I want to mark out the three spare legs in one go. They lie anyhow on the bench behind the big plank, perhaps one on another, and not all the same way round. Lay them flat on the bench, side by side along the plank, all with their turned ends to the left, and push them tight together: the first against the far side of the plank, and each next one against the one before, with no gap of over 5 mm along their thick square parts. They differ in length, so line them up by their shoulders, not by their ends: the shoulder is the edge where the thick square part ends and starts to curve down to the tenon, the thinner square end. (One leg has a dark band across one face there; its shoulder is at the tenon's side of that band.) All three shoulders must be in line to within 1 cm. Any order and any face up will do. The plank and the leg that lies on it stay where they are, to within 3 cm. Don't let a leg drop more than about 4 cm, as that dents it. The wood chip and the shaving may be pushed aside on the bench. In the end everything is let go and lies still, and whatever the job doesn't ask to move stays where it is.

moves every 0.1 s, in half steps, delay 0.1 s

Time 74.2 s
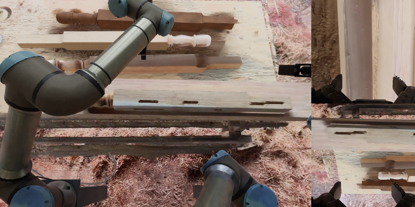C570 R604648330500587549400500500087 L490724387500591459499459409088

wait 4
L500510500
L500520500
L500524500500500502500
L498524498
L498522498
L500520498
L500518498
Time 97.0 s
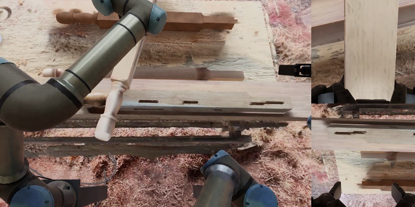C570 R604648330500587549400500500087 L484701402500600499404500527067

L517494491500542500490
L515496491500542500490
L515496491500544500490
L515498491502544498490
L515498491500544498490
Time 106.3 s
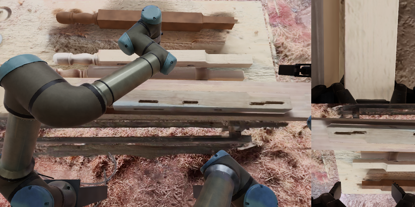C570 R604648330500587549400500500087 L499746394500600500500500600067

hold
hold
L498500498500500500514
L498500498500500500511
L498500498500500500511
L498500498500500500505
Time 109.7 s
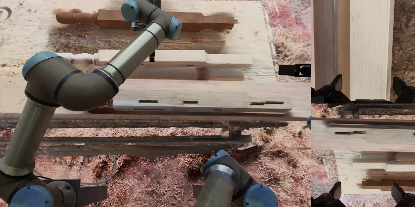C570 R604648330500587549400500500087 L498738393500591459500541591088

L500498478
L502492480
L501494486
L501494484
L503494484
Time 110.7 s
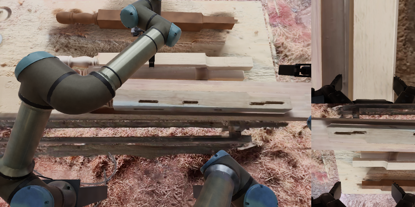C570 R604648330500587549400500500087 L498739386499591459499541591088

L503496490
L503496488
L503496490
L501496488
L501496490
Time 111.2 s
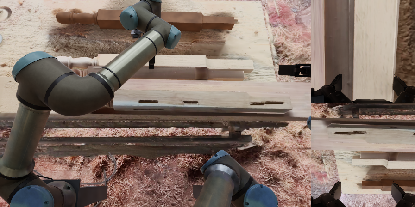C570 R604648330500587549400500500087 L498739384499591460499540591088

L501496490
L500500500
L500500500500500500500
L500500502
hold
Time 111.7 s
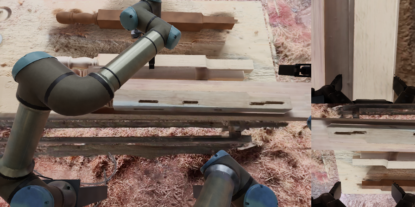C570 R604648330500587549400500500087 L498739384500592460500540592088

hold
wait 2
L501484516504500500500
L497472532506500501500
L493448560514500499500
L489438575518500500500
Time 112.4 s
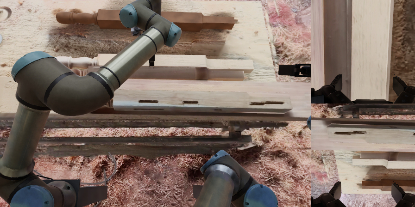C570 R604648330500587549400500500087 L498735388500593463500537593088

L490452567518500500500
L494478550514500501500
L493500532508500501500
L495498534508500501500
L495498534508500499500
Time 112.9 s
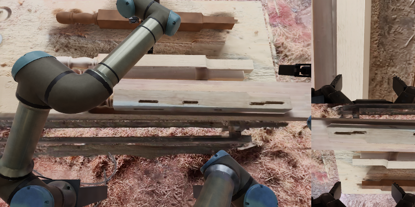C570 R604648330500587549400500500087 L496728400500596474500526596088

L495498534510500501500
L495498534510500499500
L495498532508500501500
L495500532508500499500
L497502534508500501500
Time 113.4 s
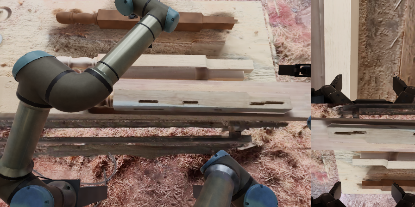C570 R604648330500587549400500500087 L495726408500598480500520598088

L495504534510500501500
L495504534510500501500
L495504534510500501500
L495504534508500501500
L495504536508500501500
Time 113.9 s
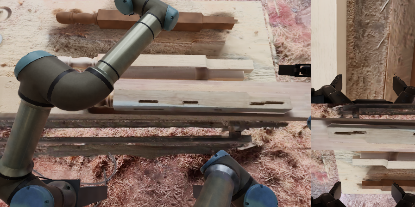C570 R604648330500587549400500500087 L495726415500599488500512599088

L495504532508500499500
L495504532508500499500
L495504532508500499500
L493504534508500501500
L495504536510500501500
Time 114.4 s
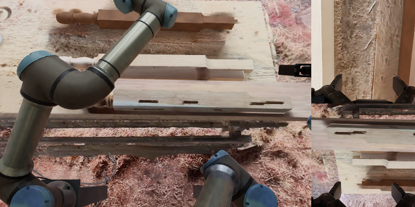C570 R604648330500587549400500500087 L494726422500600494500506600088

L495504536510500501500
L495504534510500501500
L495504534508500501500
L495504532508500501500
L495504532508500499500
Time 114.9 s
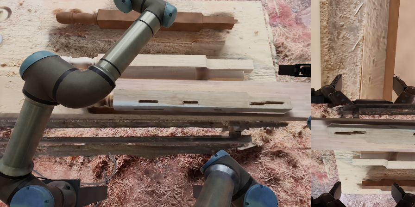C570 R604648330500587549400500500087 L493726430500600502500498600088

L495504532508500499500
L495504534508500501500
L495504536510500501500
L495504534510500501500
L495504534510500499500
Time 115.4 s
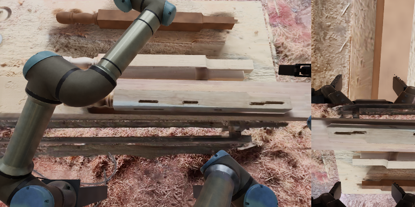C570 R604648330500587549400500500087 L492726437500600509500491600088

L495504532508500501500
L495504530508500501500
L496504520
L496504518504500500500
L496502518504500500500
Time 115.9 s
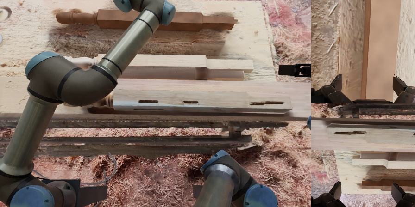C570 R604648330500587549400500500087 L491726443500599515500485599088

L496504522506500501500
L496504520
L496504518504500500500
L497504516504500500500
L497504514
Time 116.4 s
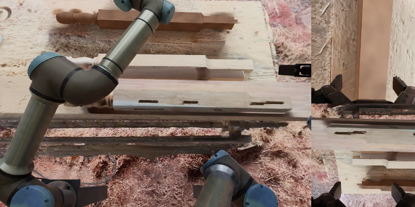C570 R604648330500587549400500500087 L490726448500598518500482598088

L497506512504500500500
L497506512
L497506510
L499498510502500498500
L497506508
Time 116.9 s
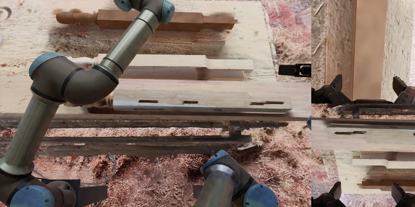C570 R604648330500587549400500500087 L490726450500598521500479598088

L499504508502500500500
L499498506
L498504504
L500504504502502500500
L499504506
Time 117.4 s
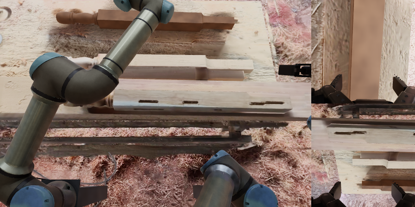C570 R604648330500587549400500500087 L490726452500598522500478598088

L499506506
L499496506
L497504506502500500500
L497504506
L497504506
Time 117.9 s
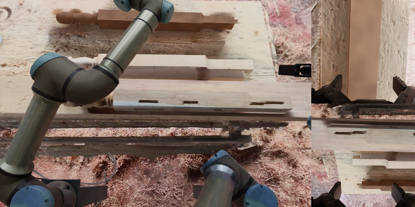C570 R604648330500587549400500500087 L490727453500597523501477597088

L499496506
L497504506
L500506504
L498506502
L500506500
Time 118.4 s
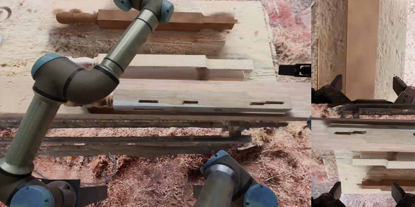C570 R604648330500587549400500500087 L490726454500597524501476597088

L500504500
hold
L498504500
L498504500
L500504500
hold
hold
L500504500
L498504500
L500504500
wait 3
L500514500
L500526500
L498532500
L500528500
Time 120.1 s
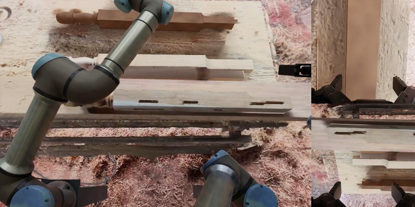C570 R604648330500587549400500500087 L490729454500597524501476597088

L500530500498500500500
L498536500
L498538500
L498532500498500500500
L500532500
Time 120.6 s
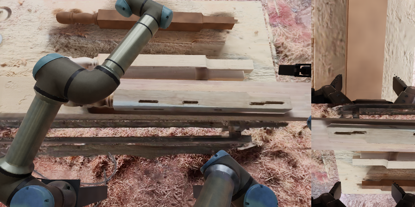C570 R604648330500587549400500500087 L490736454500597523500477597088

L500534500496500500500
L500534500
L498530500
L498524500
L498518500498500502500
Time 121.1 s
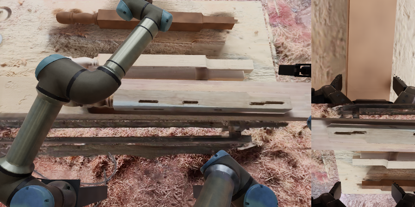C570 R604648330500587549400500500087 L490743454501598522500478598088

L498514496
L499506492496500502500
L499498486494500499500
L502490480494500499500
L502488474492500499500
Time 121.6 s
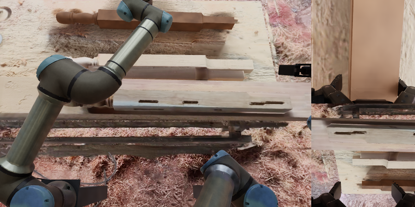C570 R604648330500587549400500500087 L489745453500598519501481598088

L501488468490500499500
L502490472490500499500
L503488470490500499500
L503488470490500499500
L503488464488500499500
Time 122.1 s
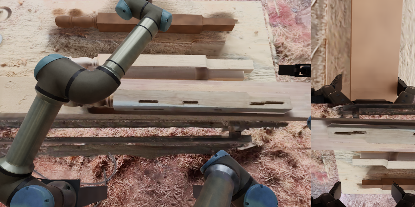C570 R604648330500587549400500500087 L489744447500599512500488599088

L503490470492500499500
L503490468490500501500
L503490468490500501500
L503490464488500499500
L503494464488500499500
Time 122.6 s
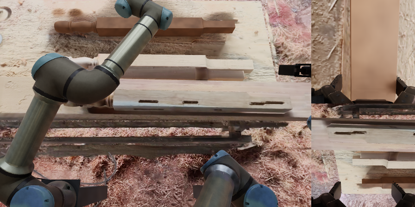C570 R604648330500587549400500500087 L489742440500600504500496600088

L503494470490500499500
L502492472490500501500
L503494470490500499500
L501492462488500501500
L503492464488500499500
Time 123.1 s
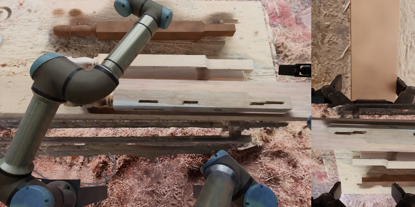C570 R604648330500587549400500500087 L489742434500600496500504600088

L501490464486500501500
L503490462486500499500
L501490464488500499500
L501496464488500499500
L501492464486502501500
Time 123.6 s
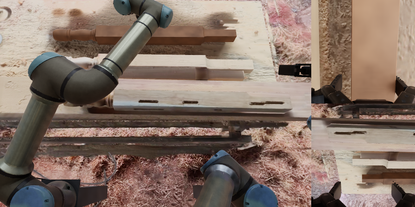C570 R604648330500587549400500500087 L489740426500599486500514599088

L503490464486502501500
L503492468488500501500
L503496470490500499500
L502496476492500499500
L502494478492500499500
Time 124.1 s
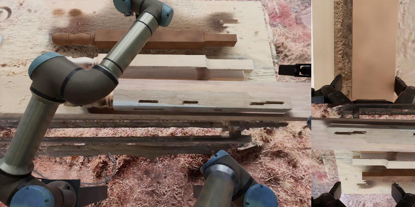C570 R604648330500587549400500500087 L489739420500597478500522597088

L502494480492500499500
L502494478492500499500
L502496480494500499500
L500496482494500501500
L502496482494500501500
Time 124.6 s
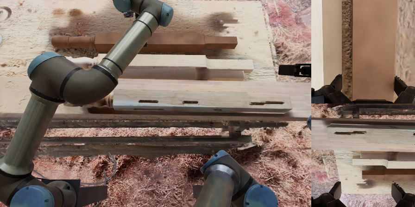C570 R604648330500587549400500500087 L489739416500596473500527596088

L501494484494500499500
L503498486
L501498486494500499500
L501496486
L501496488496502500500
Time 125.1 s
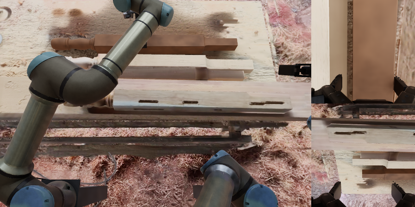C570 R604648330500587549400500500087 L489738413500595469500531595088

L501500488496502500500
L501498490
L501498488
L503500492496500500500
L503498490
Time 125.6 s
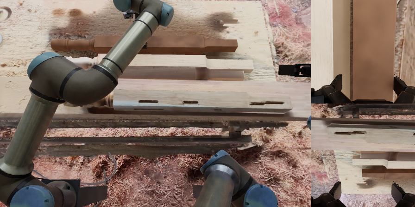C570 R604648330500587549400500500087 L489738412500595467500533595088

L503496492
L501500492
L501498490496500502500
L501496488
L501496490
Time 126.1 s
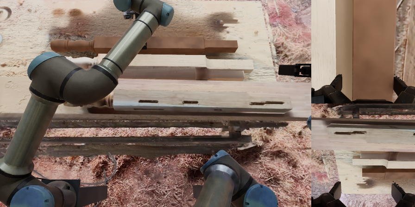C570 R604648330500587549400500500087 L489738410500594465500535594088

L501500490
L501498492498500500500
L501498492
L503496494
hold
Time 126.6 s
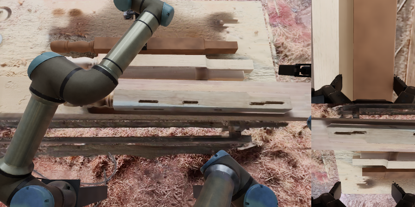C570 R604648330500587549400500500087 L489738409500593464500536593088

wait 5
L502498496
L503498494
L503498492
L503496490
L503496490
L503496490
